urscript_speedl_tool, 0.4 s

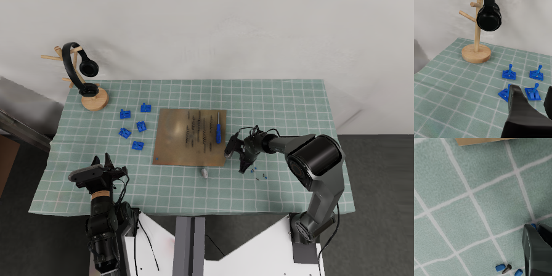R 156 896 271, 0 100 1, 44 -1 90, 4. L -333 704 219, -28 31 91, 96 2 29, 26. Camera 910, 0 92 38, 100 0 0

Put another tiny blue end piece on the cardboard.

speedl(in_tool([0.003, 0.001, -0.071, 0.00, 0.01, 0.00]), a=5) # right
rq_move(255) # right
speedl(in_tool([0.000, 0.000, 0.000, 0.00, 0.00, 0.00]), a=5) # left
rq_move(188) # left
